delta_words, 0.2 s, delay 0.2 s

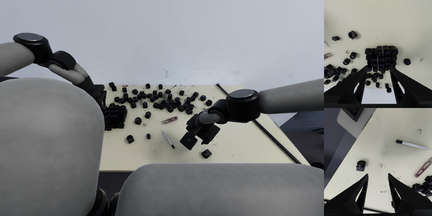R 148 429 239, 0 100 0, -70 0 71, 48. L -271 340 333, 0 100 0, -100 0 0, 54. Base. Camera 510, 0 72 69, 100 0 0

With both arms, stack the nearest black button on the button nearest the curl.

R right 15 down 2 near 16 tipnear 1 cw 3 open 1 L right 0 tipaway 0 open 1 B500500500
